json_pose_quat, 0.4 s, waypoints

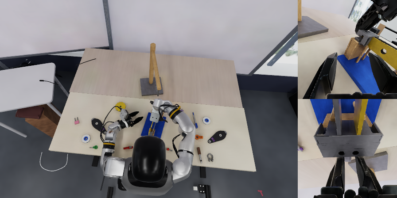R 379 -40 95, 36 -5 -93, 23 97 4, 17. L 328 72 81, 59 -81 -7, -74 -57 36, 48. Camera -91 8 1041, 49 1 -87, 7 -100 2
{"right": {"position": [0.379, -0.040, 0.095], "rotation": [0.184, 0.119, 0.976, -0.004], "gripper": 0.017}, "left": {"position": [0.328, 0.072, 0.081], "rotation": [0.417, 0.701, -0.206, 0.541], "gripper": 0.048}}

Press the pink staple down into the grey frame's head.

{"right": {"position": [0.364, -0.041, 0.120], "rotation": [0.182, 0.122, 0.976, -0.006], "gripper": 0.016}, "left": {"position": [0.309, 0.201, 0.071], "rotation": [0.271, 0.806, -0.082, 0.520], "gripper": 0.050}}
